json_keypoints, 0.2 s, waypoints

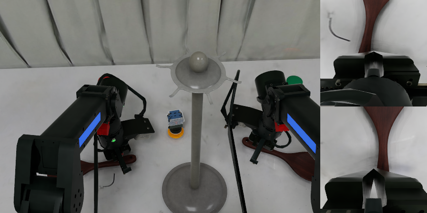R 572 -161 17, 29 4 -96, -85 47 -23, 0. L 527 194 13, 12 0 -99, 89 44 11, 0. Camera -17 22 856, 64 7 -77, 4 -100 -5
{"right": {"points": [537.7, -166.2, 131.8, 580.4, -166.1, 19.2, 563.4, -156.7, 14.6]}, "left": {"points": [512.8, 194.3, 131.8, 536.3, 198.3, 13.8, 518.5, 189.6, 11.7]}}

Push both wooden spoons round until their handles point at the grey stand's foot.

{"right": {"points": [519.4, -153.7, 133.4, 547.1, -153.7, 16.2, 528.7, -146.2, 13.6]}, "left": {"points": [486.7, 185.6, 134.8, 508.9, 187.9, 16.4, 490.2, 181.1, 14.5]}}
